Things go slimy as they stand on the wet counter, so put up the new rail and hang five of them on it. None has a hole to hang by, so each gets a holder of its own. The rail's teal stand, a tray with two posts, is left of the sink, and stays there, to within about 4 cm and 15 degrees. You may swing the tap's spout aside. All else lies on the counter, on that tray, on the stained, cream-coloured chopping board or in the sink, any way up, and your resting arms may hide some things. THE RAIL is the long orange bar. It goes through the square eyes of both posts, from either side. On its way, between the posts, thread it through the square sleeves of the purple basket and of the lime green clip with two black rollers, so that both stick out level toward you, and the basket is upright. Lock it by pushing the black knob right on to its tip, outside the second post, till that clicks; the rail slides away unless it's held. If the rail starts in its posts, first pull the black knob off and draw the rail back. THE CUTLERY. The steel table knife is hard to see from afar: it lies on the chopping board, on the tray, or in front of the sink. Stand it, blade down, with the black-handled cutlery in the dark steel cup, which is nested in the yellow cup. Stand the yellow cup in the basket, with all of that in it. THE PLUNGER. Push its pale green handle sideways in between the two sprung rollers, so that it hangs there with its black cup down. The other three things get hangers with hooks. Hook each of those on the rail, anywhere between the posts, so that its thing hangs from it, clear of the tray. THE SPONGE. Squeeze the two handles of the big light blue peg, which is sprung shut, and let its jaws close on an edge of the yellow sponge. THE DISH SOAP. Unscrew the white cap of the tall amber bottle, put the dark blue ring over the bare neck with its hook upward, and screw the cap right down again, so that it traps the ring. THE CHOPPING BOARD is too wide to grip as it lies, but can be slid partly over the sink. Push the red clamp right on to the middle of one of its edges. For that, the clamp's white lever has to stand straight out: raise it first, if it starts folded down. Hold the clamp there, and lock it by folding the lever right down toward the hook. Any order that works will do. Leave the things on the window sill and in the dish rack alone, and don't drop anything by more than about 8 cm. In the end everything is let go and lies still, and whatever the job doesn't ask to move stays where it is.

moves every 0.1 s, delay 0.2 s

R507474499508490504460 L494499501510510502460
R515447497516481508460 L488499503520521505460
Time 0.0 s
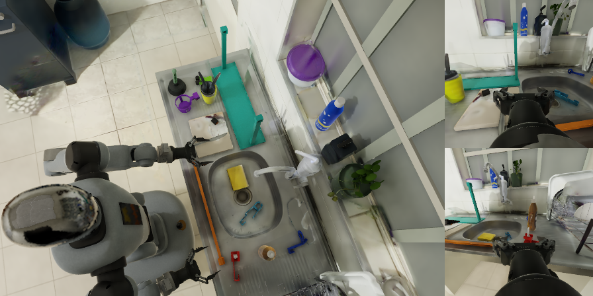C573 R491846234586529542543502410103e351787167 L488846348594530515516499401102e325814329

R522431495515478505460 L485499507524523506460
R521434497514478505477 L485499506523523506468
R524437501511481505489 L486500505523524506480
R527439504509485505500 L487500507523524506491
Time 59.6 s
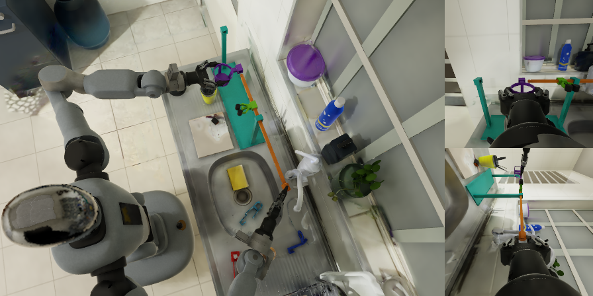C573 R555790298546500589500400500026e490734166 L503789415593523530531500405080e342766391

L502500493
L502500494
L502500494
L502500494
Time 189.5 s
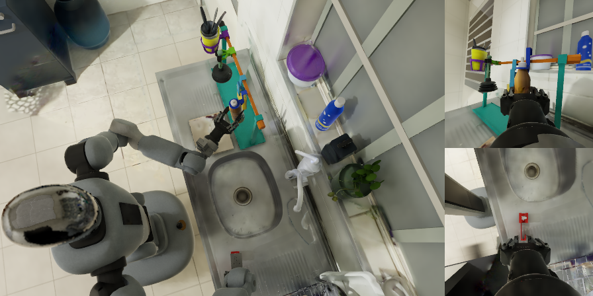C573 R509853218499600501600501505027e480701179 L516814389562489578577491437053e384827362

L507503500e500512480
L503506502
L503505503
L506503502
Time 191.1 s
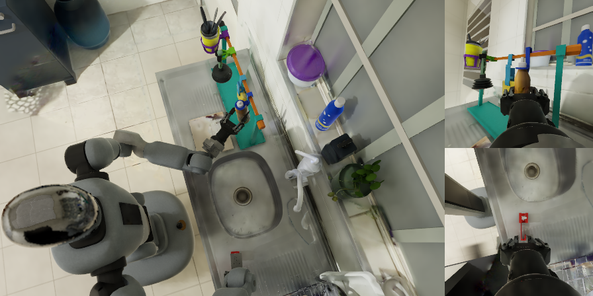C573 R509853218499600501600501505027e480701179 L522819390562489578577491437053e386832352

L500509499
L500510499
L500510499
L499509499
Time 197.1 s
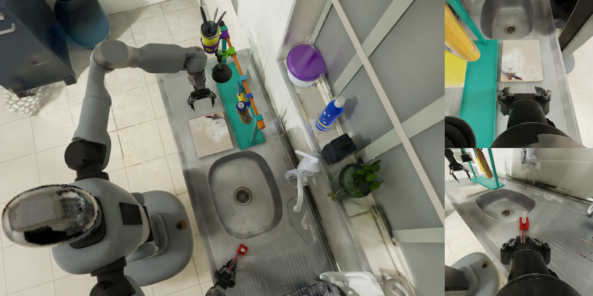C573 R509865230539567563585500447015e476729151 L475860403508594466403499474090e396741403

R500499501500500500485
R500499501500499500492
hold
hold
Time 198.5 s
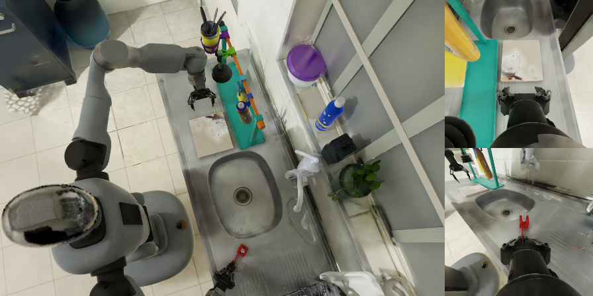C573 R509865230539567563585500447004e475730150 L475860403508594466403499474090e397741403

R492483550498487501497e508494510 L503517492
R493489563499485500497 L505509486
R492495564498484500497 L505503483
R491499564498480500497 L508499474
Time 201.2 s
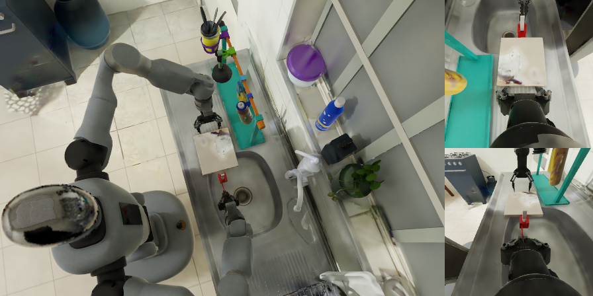C573 R498867307482573566597501525004e504738206 L482868377508594467403499474091e406740401

R497498507
R498500507
R498500506
R498500506
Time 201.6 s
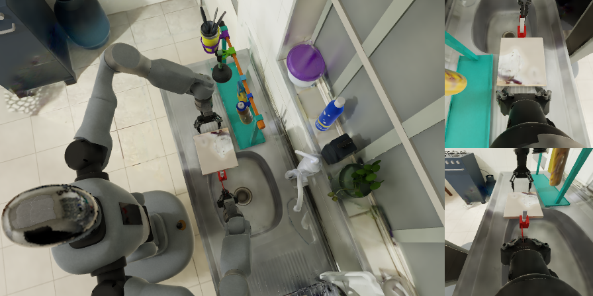C573 R497867310483574565597500524004e504739205 L482868377508594467403499474091e406740401

R499500507
R499500506e501506498
R499500506e501507496
R500500500
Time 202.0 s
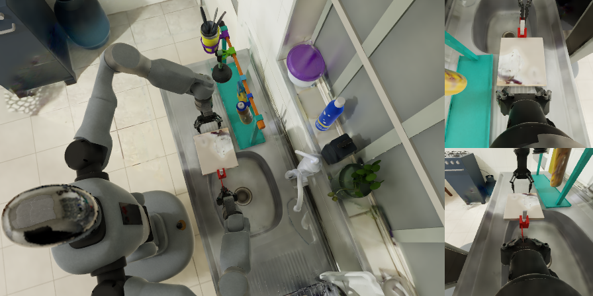C573 R497867312483574565597500525004e504740207 L482868377508594467403499474091e406740401

R500500500
hold
hold
hold
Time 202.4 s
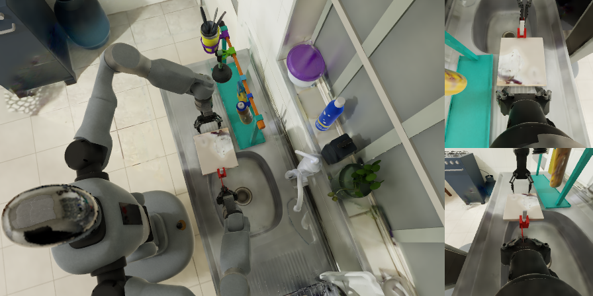C573 R497867313483574565597500524004e504742206 L482868377508594467403499474091e406740401

hold
R499501503
R499502505
R499502506
R499501506
R499501504
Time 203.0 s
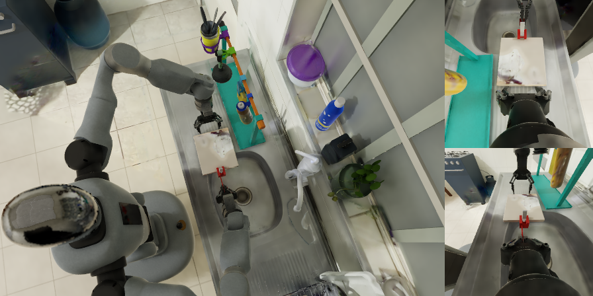C573 R496867314483574565597500525004e505742207 L482868377508594467403499474091e406740401

R499501505e501507498
R499501506e501508498
R499501504
R499501504
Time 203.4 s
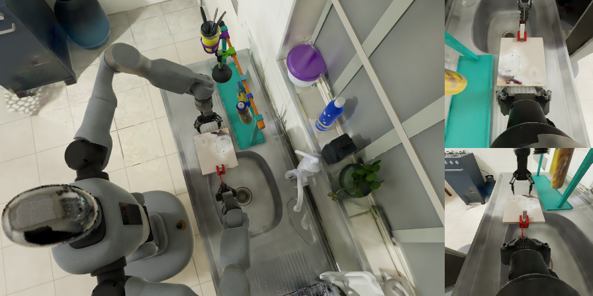C573 R496867317483574565597500525004e505743208 L482868377508594467403499474091e406740401

R499501506
R499501505
R499501505
R499501506
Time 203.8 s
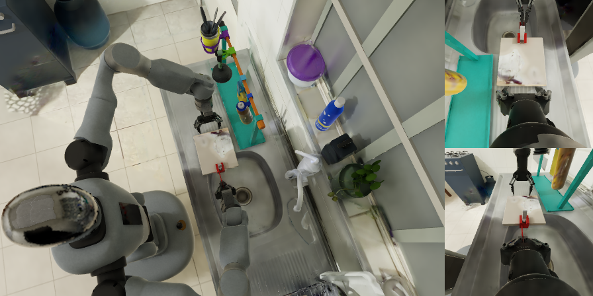C573 R495867319483574565597500525004e505745208 L482868377508594467403499474091e406740401

R500500500
R500500500 L499500498
L499500498
hold
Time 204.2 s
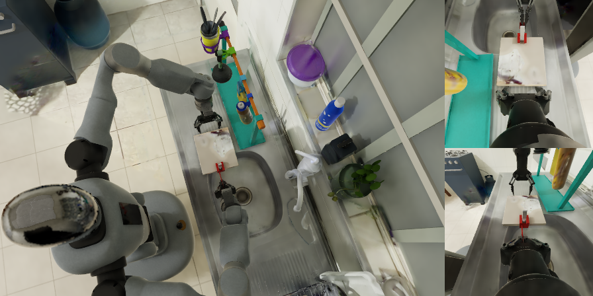C573 R495867319483574565597500524004e505745209 L482868378508594468403499474091e406740401

hold
R500500502
R499500503
R499500504
R500500500
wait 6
L500482497499500500460
L501464495499500500460
L512465472495500498460
L518474453491500497460
L516484447490500498460
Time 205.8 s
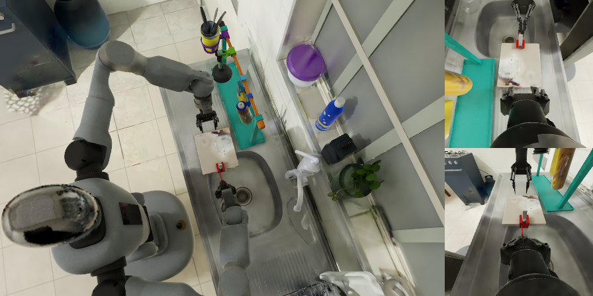C573 R495867319484574565597500524004e505745209 L483860374508593465403498474055e403738401

L517487446490500497465
L515495445489501497481
L515500444487501497500
L511504460491500498500
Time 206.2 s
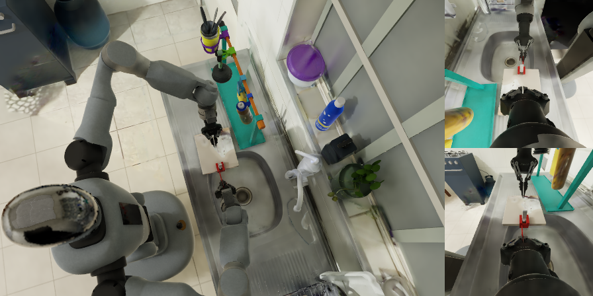C573 R495867319484574565597500524004e505745209 L490852350512585449403498475002e406737400

L508507476497500499500
L507505484
L505503487
L504505489
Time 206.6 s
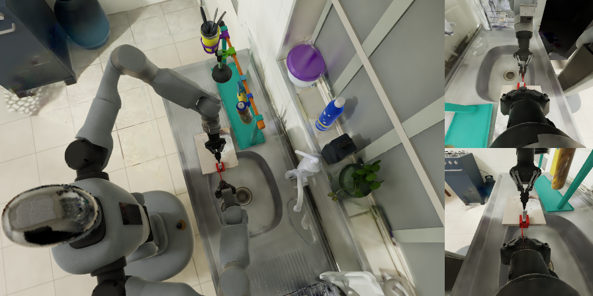C573 R495867319484574565597500524004e505745209 L494852333514579440403498476000e413739399

L504507489
L504510490
L504512492
L503514495
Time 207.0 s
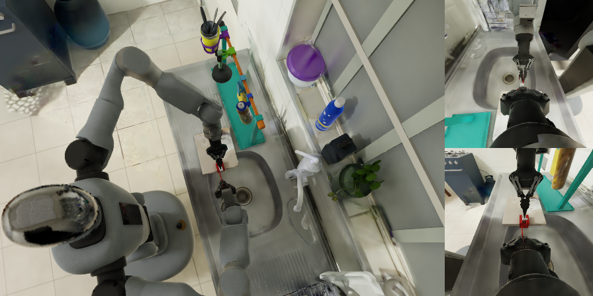C573 R495867319483574565597500524004e505745209 L496854327514578439403498476000e417740397

L503516496
L502518499
L501518501e506511499
L501512504
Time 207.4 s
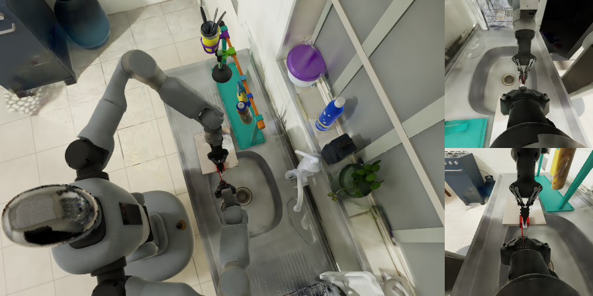C573 R495867319483574565597500524004e505745209 L496859323514578439403498476000e421741396

L501506506
L502504507
L502504507
L502503507
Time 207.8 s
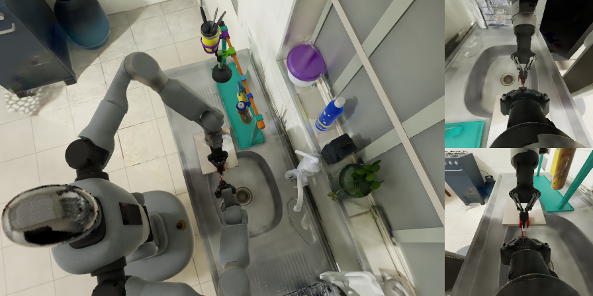C573 R495867319483574565597500524004e505745209 L496862322513578439403498476000e422744396

L502503507
L501503506
L501503505
L501503505
L500503505
L500503504
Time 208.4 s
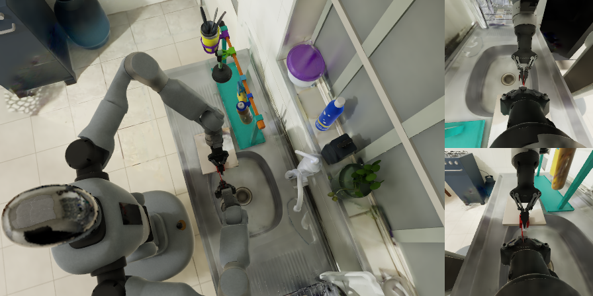C573 R495867319483574565597500524004e505745209 L497862322514578439403498476000e421743396

L500503504
L494487512502498498540
L489470521503497495540
L477467521505492483540
L466474519508489474521
L456483507507489473509
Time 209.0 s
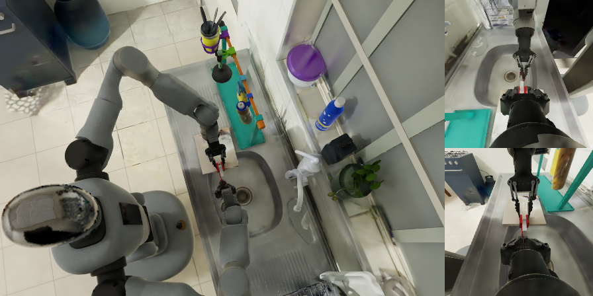C573 R495867319483574565597500524004e505745209 L495855331524580445405509471035e407743399

L468483500508490471500
L473487498507488471500
Re500505495 L477491498506487471500
Re500506495 L476497496505487473500
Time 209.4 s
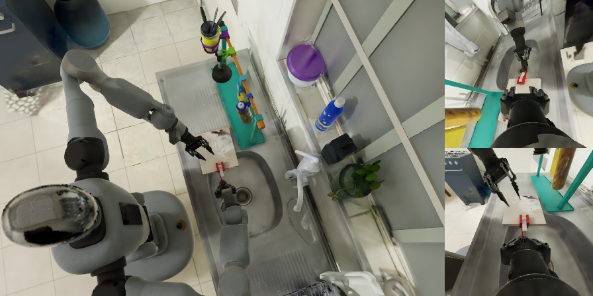C573 R495867319483574565597500524004e505745209 L483849341565568466425552460049e361756400

L477500498505486473500
L478504496506485474500e478543478
L480508496506483474500e461571452
R500489501498500499497 L483509492504482473500
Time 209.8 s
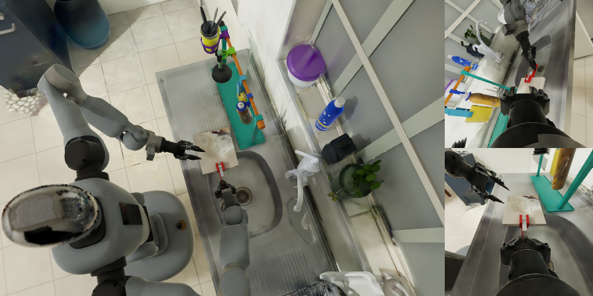C573 R495867319483574565597500524004e505745208 L475846342593534488464582456049e341767388

R500478502496500499497 L485511491505482474500
R500469506496500498497 L491512495503490487500
R500465510497499498497e497481496 L498511500
R499465512498499498497e497484496 L502499502
